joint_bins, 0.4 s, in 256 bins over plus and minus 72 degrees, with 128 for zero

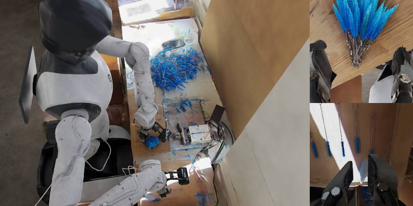R joints -6 4 -7 -124 -2 31 55, 315 -386 117, 26 0 -97, 1 -100 0, 19. L joints 16 -91 7 -87 13 48 -75, 266 -83 52, -1 -1 -100, -65 -76 1, 81. Camera 239 -619 1202, 7 54 -84, 99 -13 0

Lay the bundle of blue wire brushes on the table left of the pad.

128 128 128 128 128 128 128 41 128 127 131 130 124 128 133 170
